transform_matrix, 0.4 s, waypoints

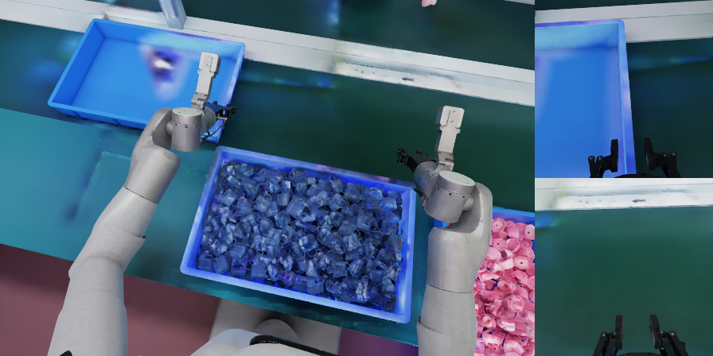R 558 -239 120, 71 0 -71, 0 -100 0, 31. L 612 285 93, 72 -1 -70, -1 -100 0, 32. Camera 139 53 860, 35 7 -93, 20 -98 0
right matrix: 0.706 -0.002 0.709 0.558 -0.002 -1.000 -0.001 -0.239 0.709 -0.001 -0.706 0.120; gripper: 0.031
left matrix: 0.698 -0.010 0.716 0.612 -0.006 -1.000 -0.008 0.285 0.716 0.001 -0.698 0.093; gripper: 0.032

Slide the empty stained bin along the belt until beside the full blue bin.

right matrix: 0.705 -0.002 0.709 0.576 -0.001 -1.000 -0.001 -0.239 0.709 0.000 -0.705 0.123; gripper: 0.032
left matrix: 0.701 -0.009 0.714 0.632 -0.006 -1.000 -0.006 0.286 0.714 0.000 -0.701 0.087
